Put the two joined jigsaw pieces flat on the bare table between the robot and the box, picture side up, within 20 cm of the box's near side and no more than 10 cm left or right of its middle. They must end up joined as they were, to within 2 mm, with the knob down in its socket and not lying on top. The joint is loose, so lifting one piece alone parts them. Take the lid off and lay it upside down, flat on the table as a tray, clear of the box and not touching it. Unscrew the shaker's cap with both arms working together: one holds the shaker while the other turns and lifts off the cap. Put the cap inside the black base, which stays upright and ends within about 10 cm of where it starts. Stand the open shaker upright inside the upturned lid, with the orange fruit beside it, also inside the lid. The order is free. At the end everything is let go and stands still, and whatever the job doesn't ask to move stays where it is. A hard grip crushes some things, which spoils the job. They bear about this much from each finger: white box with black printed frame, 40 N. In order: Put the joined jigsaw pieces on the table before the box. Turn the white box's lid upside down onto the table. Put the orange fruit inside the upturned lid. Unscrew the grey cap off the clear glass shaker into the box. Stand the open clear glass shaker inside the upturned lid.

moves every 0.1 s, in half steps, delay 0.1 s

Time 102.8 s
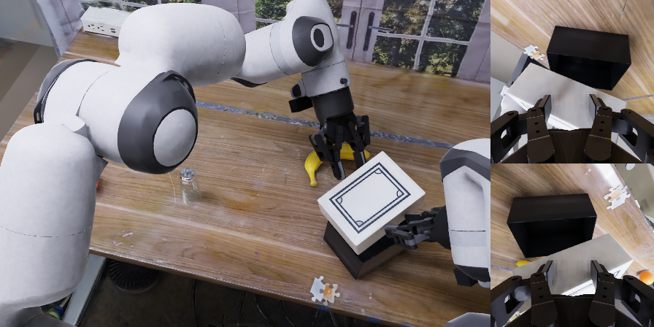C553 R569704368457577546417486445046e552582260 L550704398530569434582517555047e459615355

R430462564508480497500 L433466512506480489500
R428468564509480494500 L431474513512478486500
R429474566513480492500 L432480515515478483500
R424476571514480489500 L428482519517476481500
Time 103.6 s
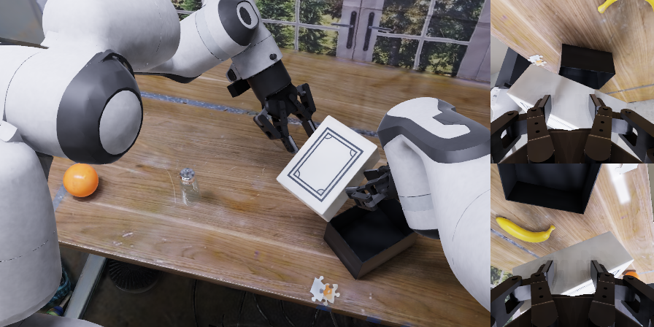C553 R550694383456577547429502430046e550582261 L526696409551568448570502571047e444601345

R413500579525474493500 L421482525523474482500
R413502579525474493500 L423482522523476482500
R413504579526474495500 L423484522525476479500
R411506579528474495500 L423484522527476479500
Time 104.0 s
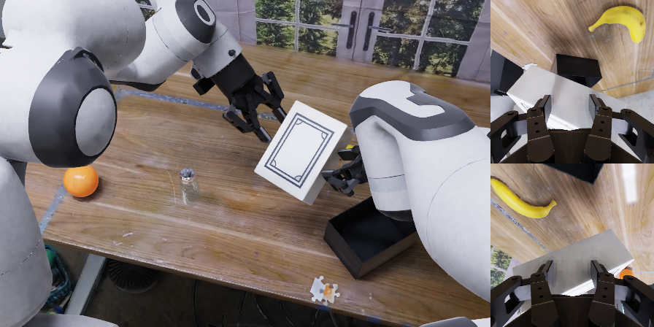C553 R540691391454573551438514423046e550582266 L513694414562567460561490578047e438595339

R418508572526476495500 L434486518525478481500
R416510572530474497500 L432486517527478481500
R414512573532472498500 L430486517529478480500
R428514562526478499500 L447488510523482483500
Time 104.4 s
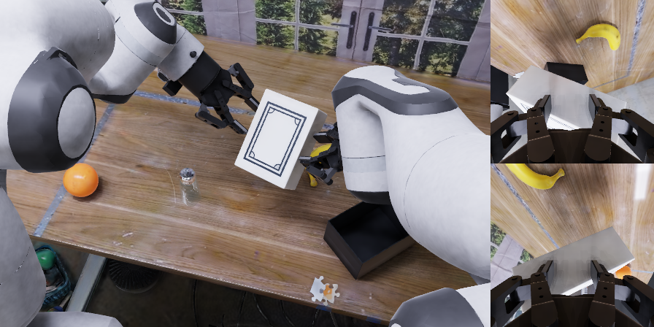C553 R529689399450567555448527419046e550582273 L500692420573564474551475582047e434592334

R426516560529476503500 L447490508525484483500
R422514561535474504500 L445490508527486481500
R419514558542472507500 L445492508531486478500
R419514556545470510500 L444494504533488478500
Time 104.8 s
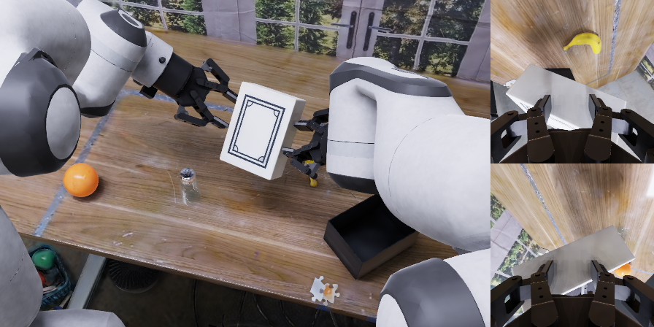C553 R521689405444559559457540419046e550583279 L490691423580558487541462583047e432590330

R425518546545470510500 L453496499534492475500
R434520539547472512500 L462496493534496475500
R450520526549474511500 L479494484536504473500
R462520515551476513500 L493492475535510471500
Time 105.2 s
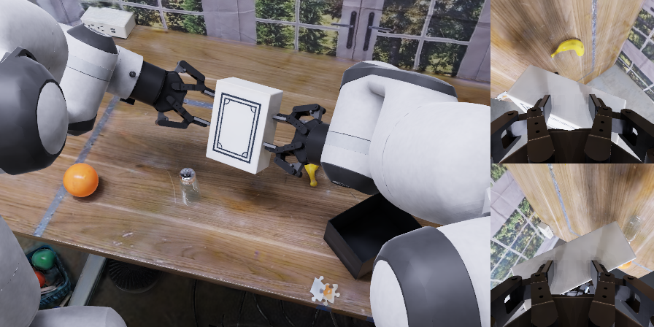C553 R512689409434544561466556424046e550584286 L481692425587550499532445577047e429589329

R472520505551476513500 L506492466533516470500
R479518496551476513500 L515496463533520468500
R482516493551476513500 L520502464533524468500
R482516493551474511500 L522506465533526468500
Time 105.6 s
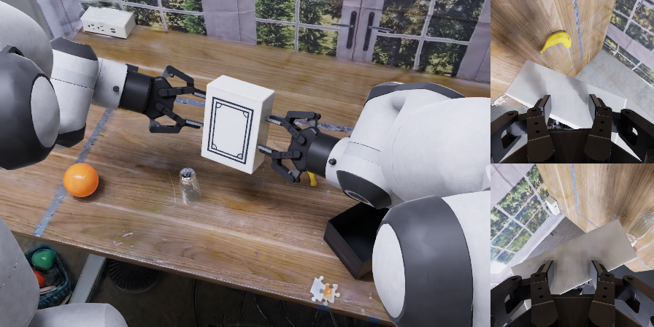C553 R509690408425526561472570435046e552586292 L478690423593537501527430565047e426590330

R481514495550472509500 L521510472533526468500
R479514498550470507500 L522512476531528468500
R480512502550466505500 L521512482531528468500
R479512510550464505500 L522514488531530468500
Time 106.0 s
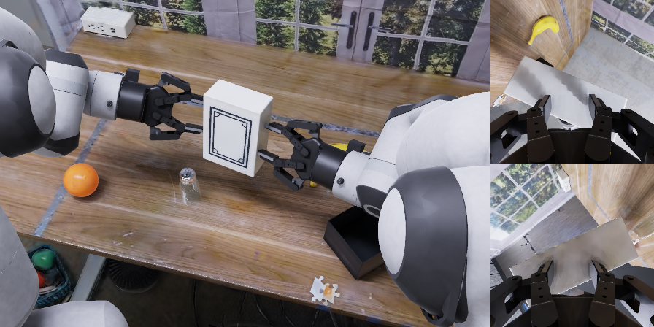C553 R509690405417510555476583449046e555589299 L478690419597523496522417551047e423593335

R483514515547462503500 L521514492531532468500
R486518521547462501500 L519514492531534470500
R486522523547462500500 L519518494531534472500
R484522521547460500500 L518520501532534474500
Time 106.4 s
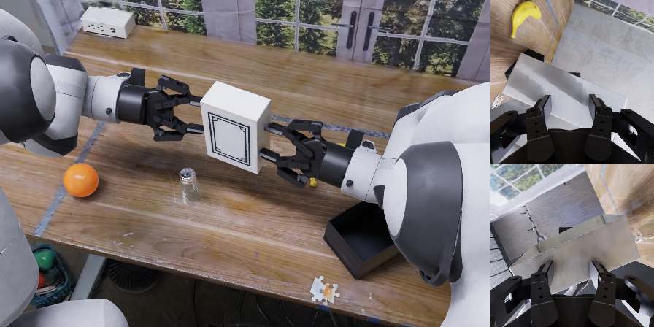C553 R509690405409500541484592464046e558593307 L479689418599509486514408537047e420599343

R482522522544458498500 L519522505534536475500
R482520522544456498500 L520522509534536477500
R482520524544456496500 L519524515534536477500
R482522526544456494500 L520524519537536479500
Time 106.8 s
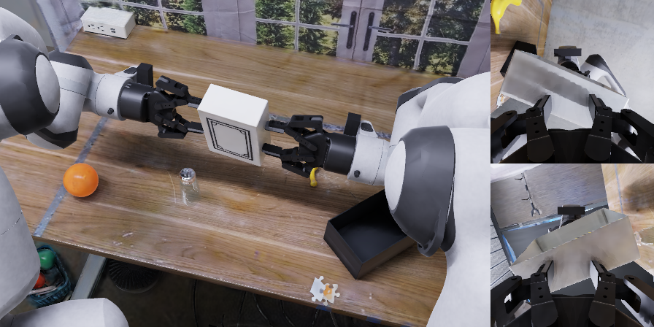C553 R510690407403497524492598479046e561599316 L479689418596500472507402521047e417606351

R483524530544456494500 L518526523537536481500
R483524532541456492500 L519526527539534483500
R485526537541456490500 L517528527540536485500
R486530543541458490500 L517530527540536485500
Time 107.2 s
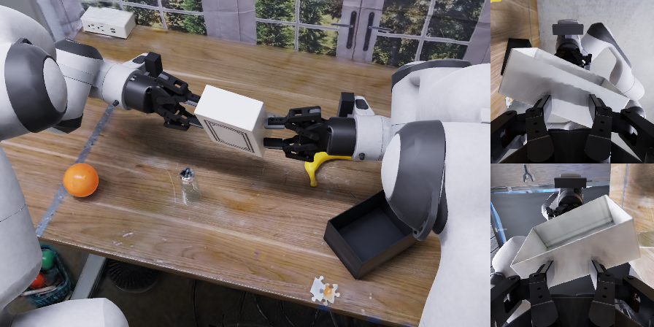C553 R510690409400500503500600497046e562605323 L479690421591498458499400504047e416615359

R487534549541458488500 L518534529543536488500
R485540552541460488500 L516538534543536490500
R486546555540460486500 L519544537543536492500
R486550557540460486500 L520546541546534494500
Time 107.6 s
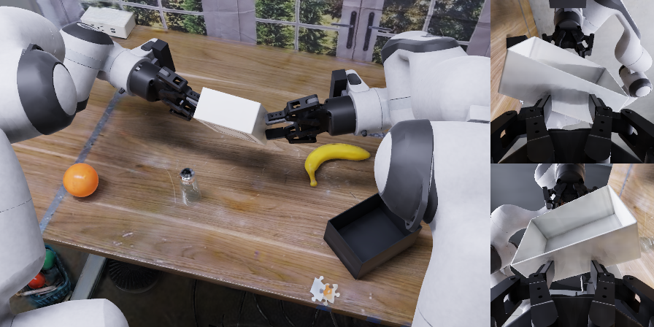C553 R510690413402510485508599515046e563612329 L478691424583502444492401486047e416623365

R487554559540460486500 L520552545546532496500
R485558562540460485500 L521556547546530498500
R485566564540462485500 L522560551549526499500
R486570566542462484500 L522564553549524501500
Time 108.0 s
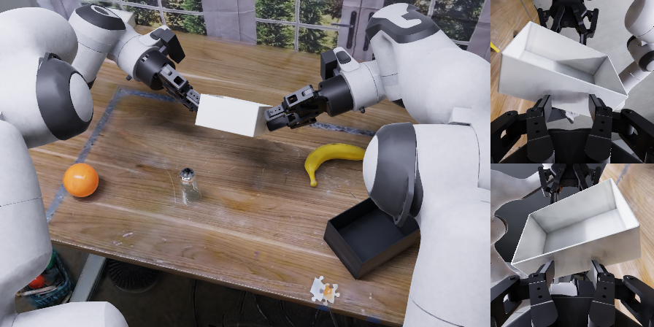C553 R511694420407524471514593534046e562620335 L477695429574513434487406467047e419632369

R486578566542464484500 L523568557551522503500
R486584566542464484500 L525572558552518505500
R486596566544466484500 L526580562554514506500
R486604566544468484500 L526586564556510506500
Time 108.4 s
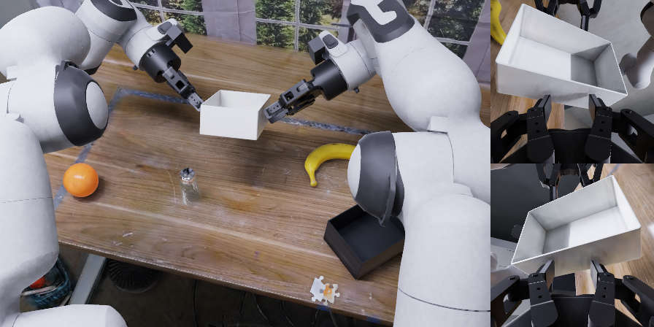C553 R512700428416540464517583553046e559631341 L477702434566530431484416448047e422638372

R485616564546470485500 L526594562556508506500
R483624564548472485500 L526602562558504506500
R480602548537480491500 L523580549543502504500
R479602540535484493500 L521582537539500503500
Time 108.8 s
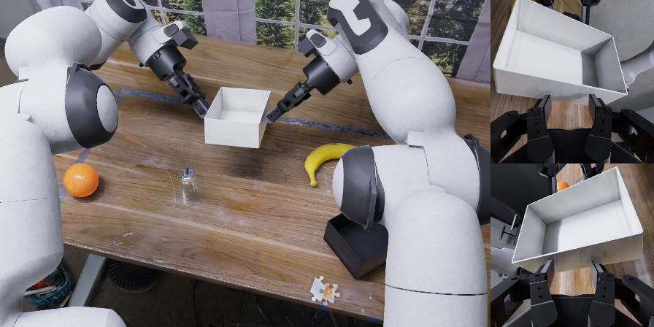C553 R513711436425555463516569571046e557642345 L477713442563548438484430430047e425639373

R480598534534486496500 L522580529537500503500
R479596530534488496500 L521580525537500501500
R479582520526488497500 L521562516529500503500
R477574510522490498500 L520550511525498504500
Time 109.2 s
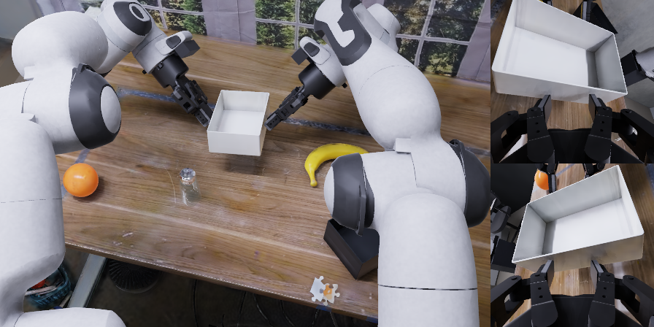C553 R513721441430564469516557581046e555646347 L478724446563556446484442420047e426638373

R476570504518492501500 L520540509523498502500
R476568500516492501500 L520534507521498502500
R477564496513494502500 L519528505518500501500
R478560492510494500500 L521524502516500501500
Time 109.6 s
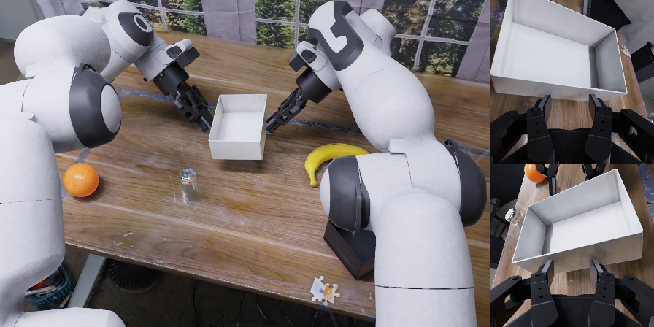C553 R513726444431568473515550585046e553647347 L477731447563561451485448416047e426637372

R478558492510494500500 L521520502516500501500
R478556492510496500500 L521518502516500501500
R478554492510496500500 L521518502516500501500
R480550489508496501500 L521512502514500499500
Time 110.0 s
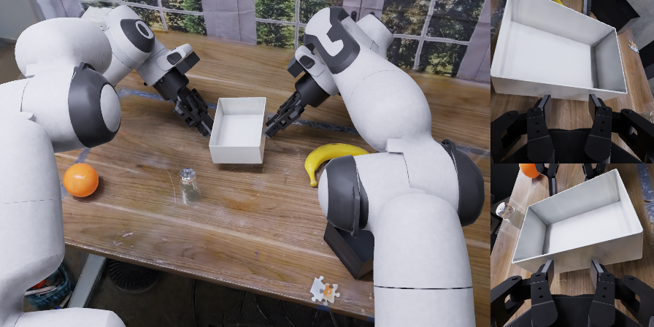C553 R513730444432569475515546587046e553647347 L477735447563563454485452414047e427637372

R480542489506496501500 L522506500510502500500
R479536488 L522500500508502499500
R480532489 L522496500508502499500
R480532489 L522496500508500499500
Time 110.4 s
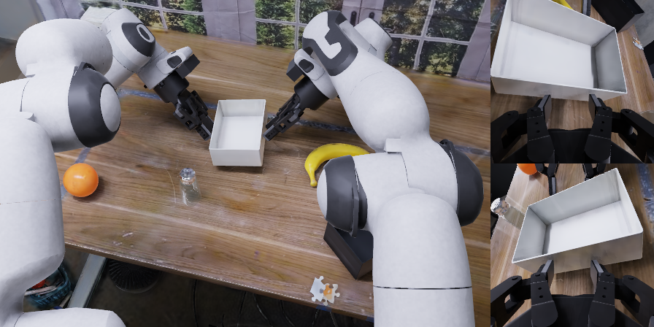C553 R513732444432570476514545588046e552647347 L477736447563564455485453413047e427636372

R480532489 L522496500508500499500
R480532489 L522496500508500499500
R480530489 L522494500508502499500
R480530489 L522494500508502499500
R480530489 L522494500508502499500
R480530489 L522494500508502499500
R480530489 L522494500508500499500
R480532489 L522494500508500499500
R480532489 L522496500508500499500
R480544489505498507500 L522502500509502504500
R480556489506498513500 L522508500510502510500
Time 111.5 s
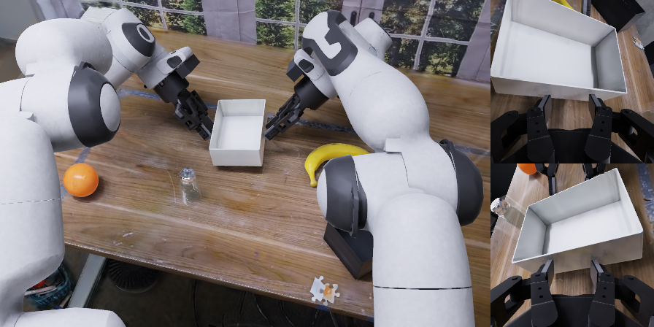C553 R513732444433570476514544588046e552647347 L477736447562564456485454413047e427636372

R480556489506498513500 L522508500510502510500
R478558490507498517500 L522510500510500512500
R474556493506498519500 L518508501510500512500
R473554495506500521500 L516508501510500512500
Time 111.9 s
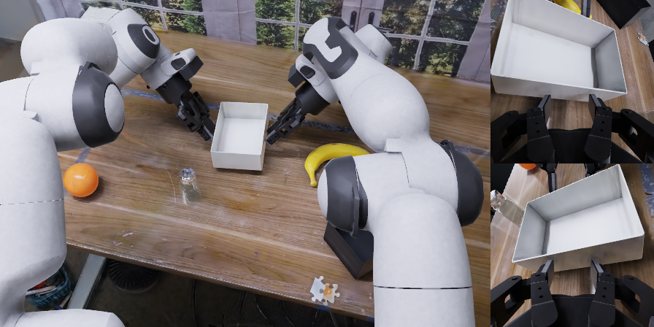C553 R514736444432570476513543589046e553648347 L478738447560567456486455412047e428635372

R471548495506500521500 L516504501508500511500
R471544497506500519500 L516506501508498511500
R471542497506500519500 L516508501508498511500
R471542499506500519500 L516510501508500509500
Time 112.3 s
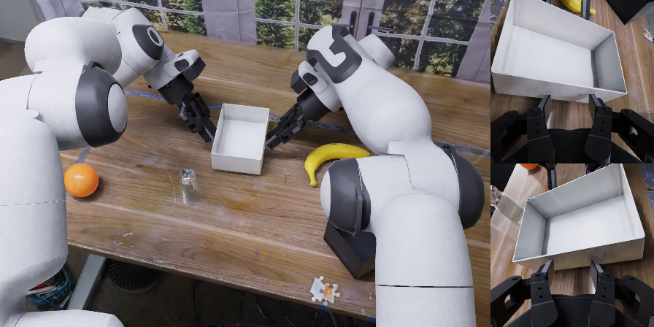C553 R514739443430567477511543590046e554650347 L478739447557570457488456411047e430634371

R469540500505500517500 L516512501508500509500
R470540502505500515500 L517512503507500507500
R470534502507500515500 L517510503507500505500
R470532502506500513500 L517508503507498503500
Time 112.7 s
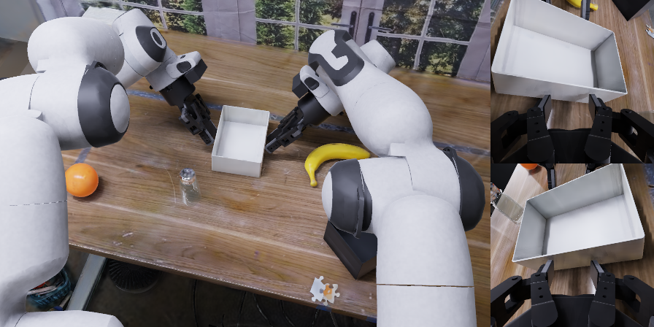C553 R514741443428566477511543590046e555651348 L478740447555572458489456411047e430634371

R470530502505500513500 L517506503507498503500
R472530501505500513500 L517506503507498503500
R472530501505500513500 L517504505507498503500
R472530501505500513500 L517504505507498503500
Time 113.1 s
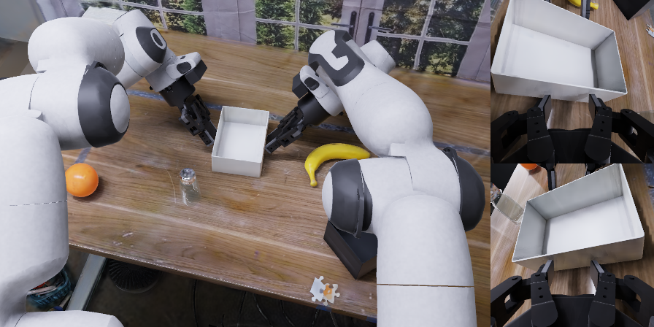C553 R514741443428565477510543590046e555651348 L478741447555572458489456411047e430634371

R472530501505500513500 L517504505507498503500
R472530501505500513500 L517504505507498503500
R472530501505500513500 L517504505507498503500
R472530501504500511500 L517504505507498503500
R472530501504500511500 L517504505507500503500
R472530501504500511500 L517504505507500503500
R472530501504500511500 L517504505507500503500
R500500500500500500500 L500500500500500500500
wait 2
R499508496
R499516492
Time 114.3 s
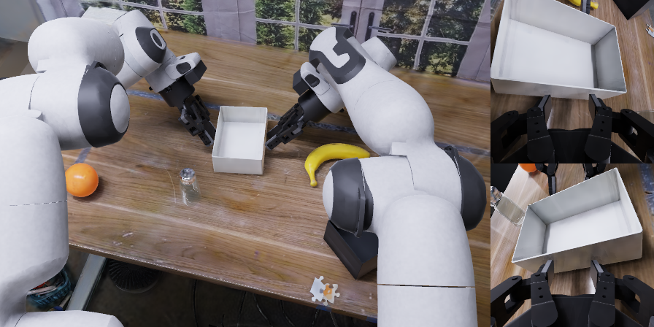C553 R514739444428566478510542590046e555650347 L478741447555572457489456411047e430634371

R498520490
R498520490
R499518492
R499512496
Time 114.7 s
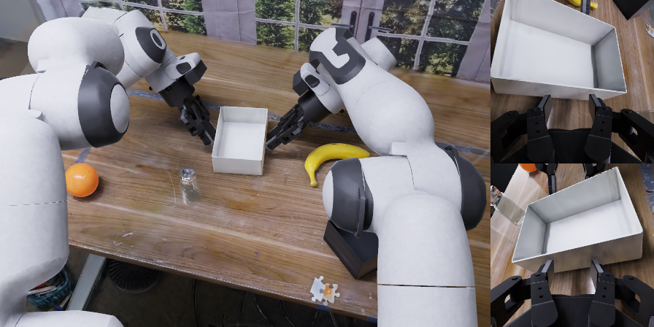C553 R514740443428566478511542590046e555650347 L478741447555572457489456411047e430634371

R500506498
hold
hold
hold
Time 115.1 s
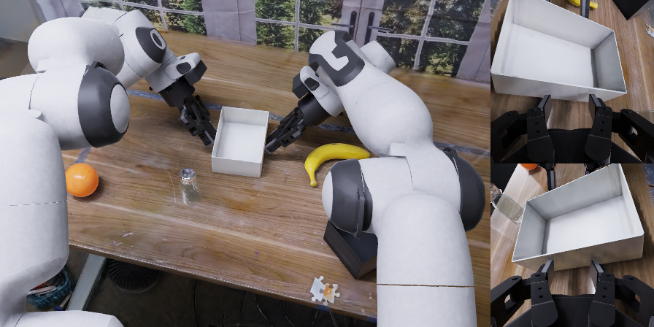C553 R514741443428566477511543590046e555651348 L478741447555572457489456411047e430634371

R508498501 L494500503
R516496499 L487498505
R524494500 L477496506
R534492498 L467494506
R544484496 L453488509
R554478494 L443482511
R554430494 L439436509
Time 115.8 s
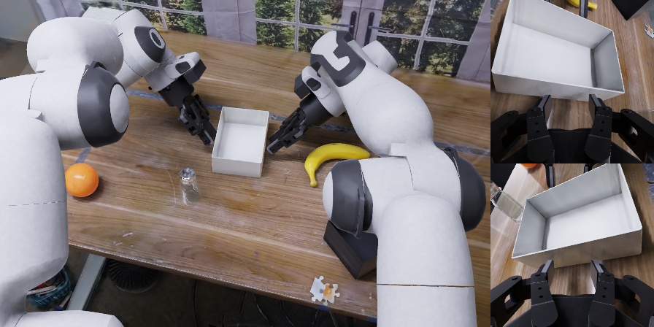C553 R515742442428566477511543589046e555650347 L477740447556571457489455411047e430633371

R552384495 L440394507
R543378488497504496500 L428386497507502507508
R537390481490512488500 L418396487515504516508
R531418470482518481500 L405416471518504521506
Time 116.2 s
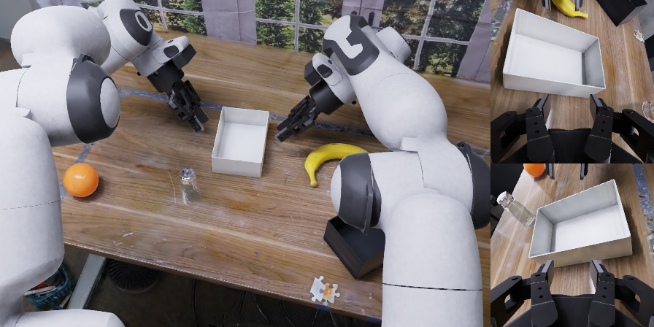C553 R520730444428565478512543590046e557645346 L472728449556572458488457410052e428628368

R527444458478520478500 L394448452519504525509
R526458453477522476500 L384472444521506525509
R526464453479524473500 L377488439523506526507
R525474461486518478500 L399498449518504521500
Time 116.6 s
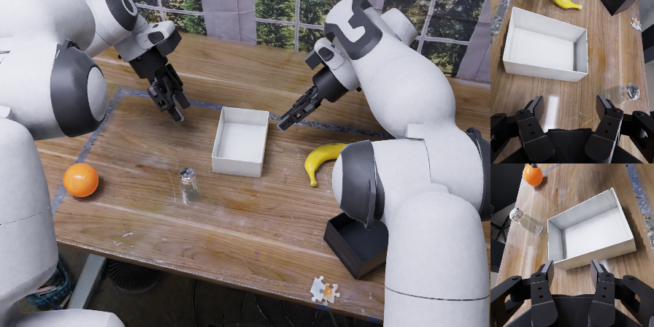C553 R521721441430568478523550583046e556635343 L461718446549579463491463408064e427616361

R527474460486520478500 L399502447518504521509
R529474458485522476500 L397502448520506521509
R530472456485526474500 L386504446523506524506
R528478462490520477500 L404500453518506519500
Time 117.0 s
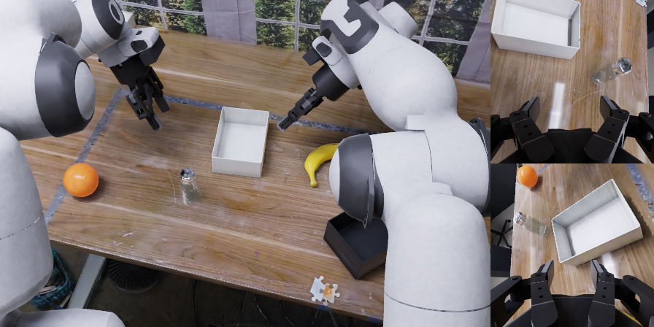C553 R521717438434572479534555576046e554627340 L450718440541586469492469405073e427607354

R525474459490520477505 L401498451518506521508
R527474456487522476505 L397496450518508523509
R528474452487526474500 L387498448521508525508
R527480460490520477500 L404496455518506519500
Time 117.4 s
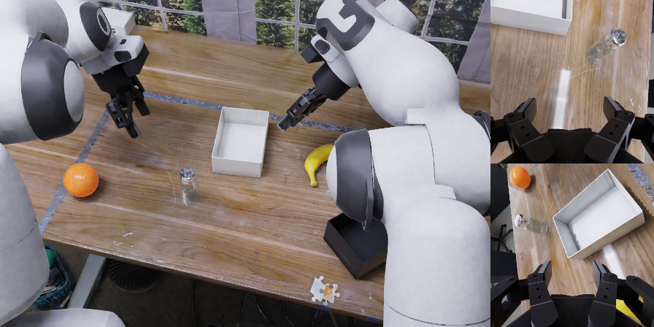C553 R522713434438575480546556569051e551620336 L439718435533591475493476403081e426601347

R527478456490522477500 L403496451518506519500
R526478455490524477500 L399496449520508521500
R528476452489528476500 L388496445521508525500
R525480459492522479500 L408494454518508521500
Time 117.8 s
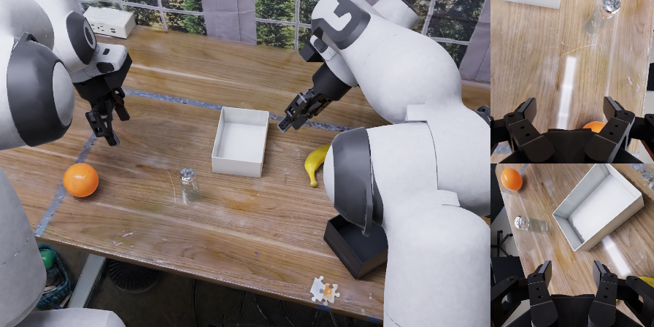C553 R523711430442579481557557560051e549614332 L428718431525595481493482402081e426596341

R524478455492522479500 L406494452518508521500
R526478453492524477500 L403494451518508521500
R527476450489526476500 L393496447521508525500
R525480457492520479500 L410496454516508519500
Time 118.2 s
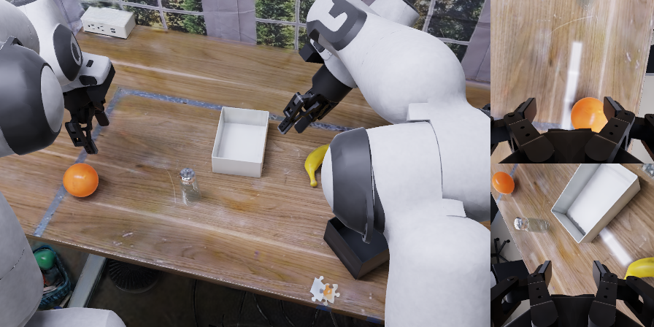C553 R523708426446582482567555550051e548609327 L417718426516598488492489401081e425592334

R524476455492524477500 L412508453518508521500
R525476451491528475500 L412520453518510523500
R525476451493528475500 L415528457519510525500
R526470442491534473505 L434520463513508518500
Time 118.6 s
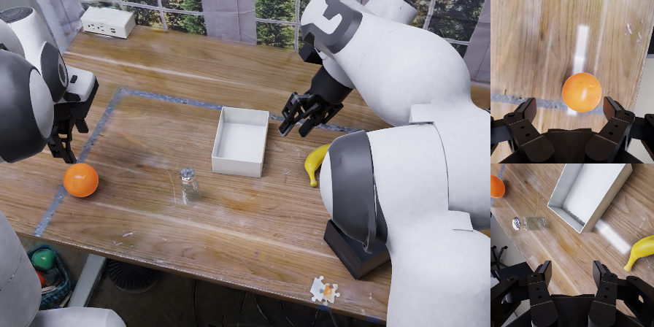C553 R524705421451585483576552538051e546603322 L406720421507600495491496401081e425590330

R526464434491540471505 L456508473510506512500
R527460428490544469505 L472496483507506507500
R527458424490546467500 L478490490505506505500
R526456422490548467500 L478490492505506505500
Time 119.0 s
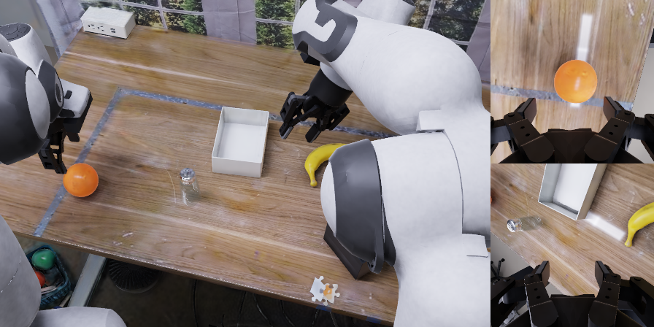C553 R525701415458590485588544519056e545597313 L402723418502600498490498401081e424589328

R526456422492550469500 L478492492503506506500
R526458422494550469500 L480494491503504504500
R527458424497550470500 L484496493
R527458424497550470500 L491498496
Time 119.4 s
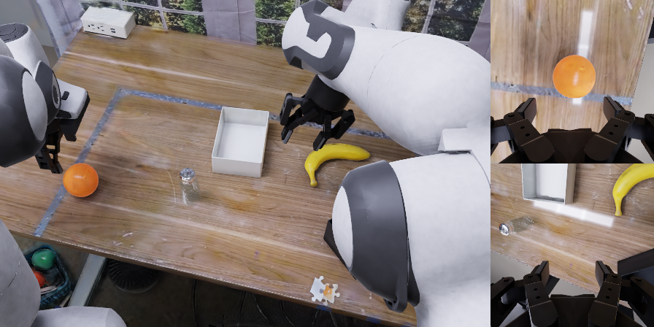C553 R526695406468594487595531495057e546590302 L400722417501600499488500401081e424589327

R525458424499550472500
R525458426501552471500
R525458426503552471500 L502502502
R523458429505552473500 L502502502
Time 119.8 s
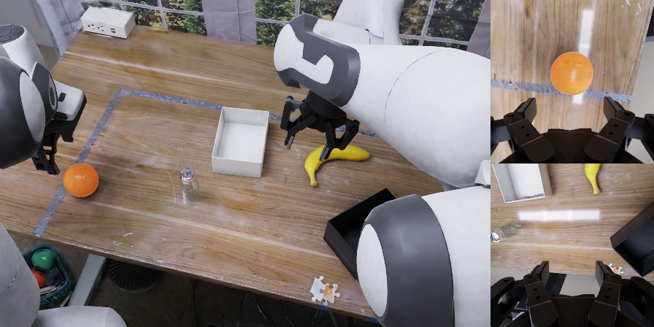C553 R528689396478597490594518470057e549586291 L399722417500600500488500401081e424588326

R521458429505552473500 L502502502
R520460433507548474500 L502502502
R519464439508542478500 L502502502
R519470448509536480500 L502502502
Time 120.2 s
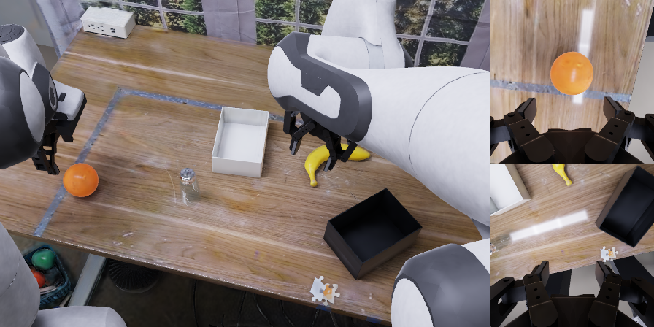C553 R529684388488599493585506447057e553583280 L399722417500600500488500401081e424588326

R520480464510524486500 L502502502
R521482470508520486500 L502502502
R522486474508518486500 L502502502
R522486476508518486500 L502502502
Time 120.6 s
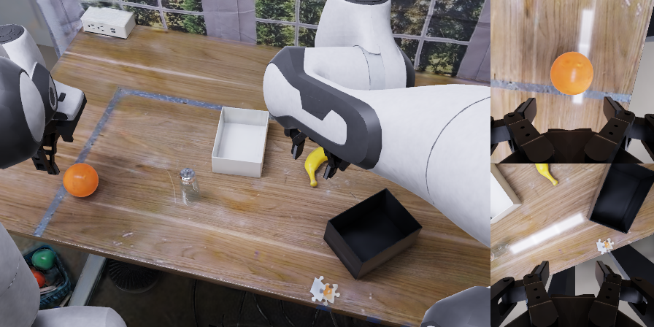C553 R529681383492600495577503436057e555582273 L399722417500600500488500401081e424588326

R522484476508516486500
R524484475508516486500
R524482475508516486500
R524484477506514489500
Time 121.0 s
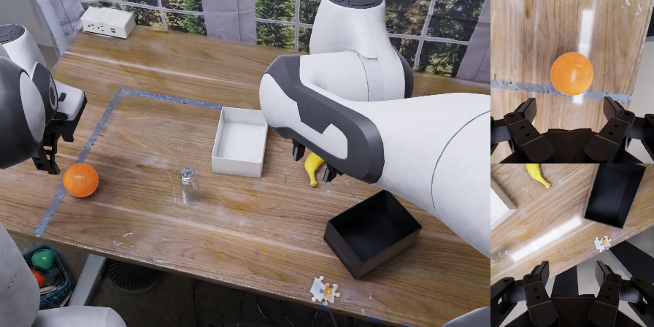C553 R529679380495600496572501430057e556582270 L399722417500600500487500401081e424588326

R523488482504510491500
R524490485504506491500
R526492489504502491500
R524494489504502491500
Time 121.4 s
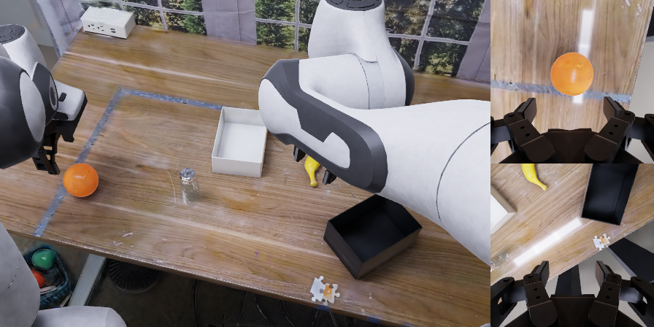C553 R529678379496600497569501427057e557582268 L399722417500600500487500401081e424588326

R523494490502502491500
R519494490503500493500
R513494494
R508496497
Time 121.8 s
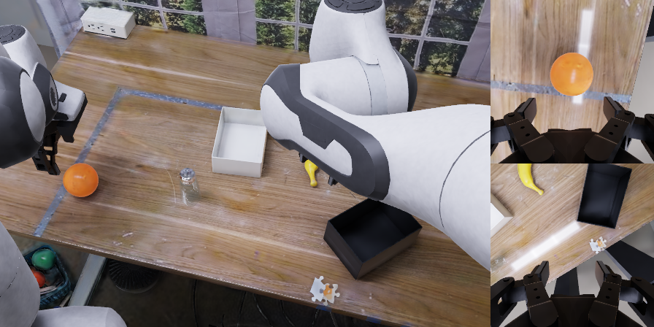C553 R532678378500600499568499427057e557582266 L399722417500600500487500401081e424588326

hold
hold
hold
hold
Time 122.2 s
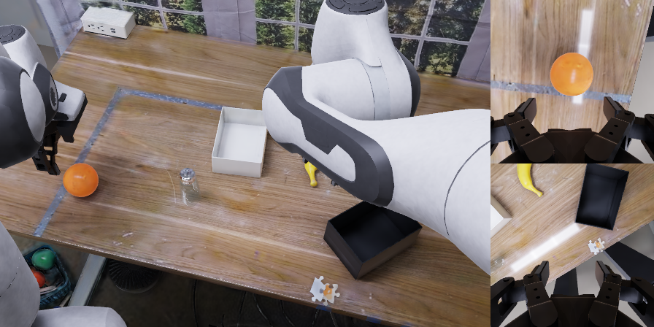C553 R532677377500600499568499427057e557582265 L399722417500600500488500401081e424589327

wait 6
L516516501
L534534498
L536542495
L531546490
R498498502 L516544489
R498498502 L506538491
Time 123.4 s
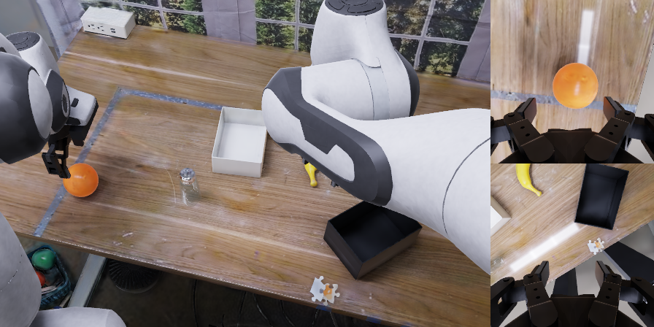C553 R532678377500600499568499427057e557582265 L404727417500600500487500401081e425590330

R498498502 L501542492
R498498502 L501550494
L501556494
L503562493
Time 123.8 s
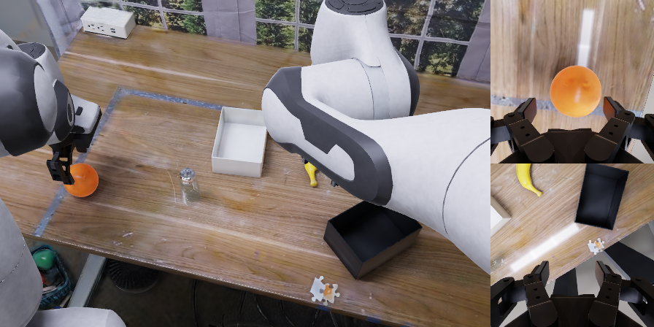C553 R532678378500600499568499427057e557582265 L404733417500600500488500401081e424592334

L504564489
L505564485
L503544485
L502526487
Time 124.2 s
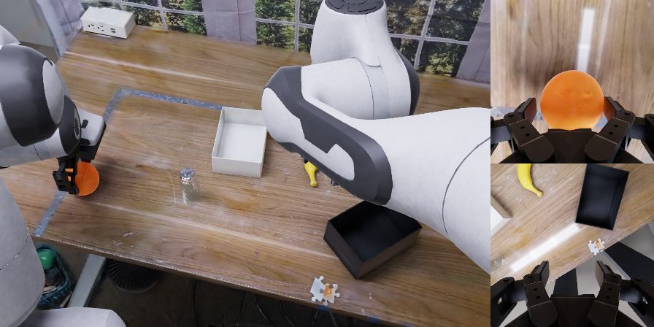C553 R532677378500600499568499427057e557582265 L404742417500600500489499401081e424595339

L500508490
L499498494
L499496494502502500474
L501496494502502500474
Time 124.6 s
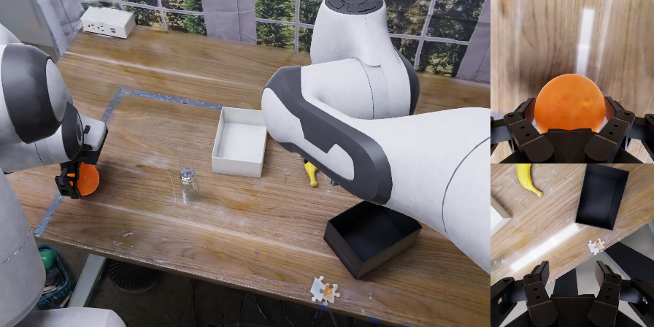C553 R532678378500600499568499427057e557582265 L404745416499600499489499401080e423597342

L501496492502502500477
L500498490500502498483
L500500490500502498485
L500500490500502498485
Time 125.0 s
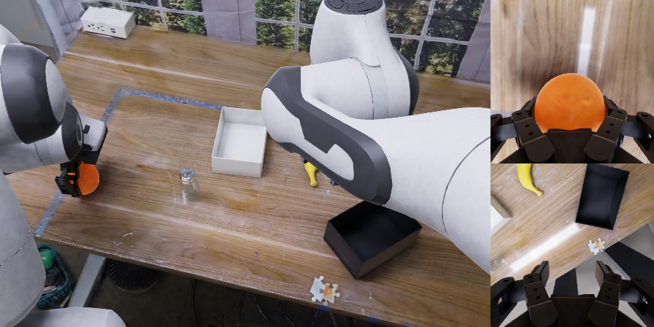C553 R532678378500600499569499427057e557582265 L404744416500600500488500401070e423597341

L501500492500502500485
L501500494
hold
hold
